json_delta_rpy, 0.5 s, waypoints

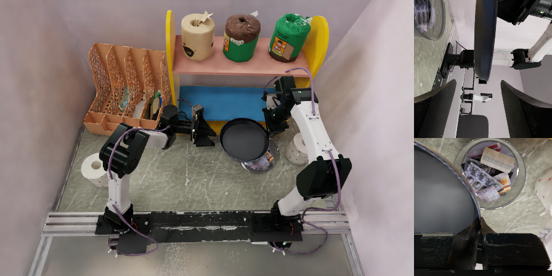R 292 -259 206, 23 15 -96, 19 -98 -10, 2. L 289 -42 185, -13 -99 -1, 2 -1 100, 68. Camera -175 24 944, 52 -5 -85, -2 -100 4

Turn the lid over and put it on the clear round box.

{"right": {"position": {"x": 0.4, "y": 0.0, "z": -1.3}, "rotation": {"roll": 0.0, "pitch": 0.3, "yaw": 0.0}, "grip": 0.00}, "left": {"position": {"x": -3.3, "y": -2.2, "z": 0.6}, "rotation": {"roll": 0.3, "pitch": 0.2, "yaw": -1.5}, "grip": 0.75}}
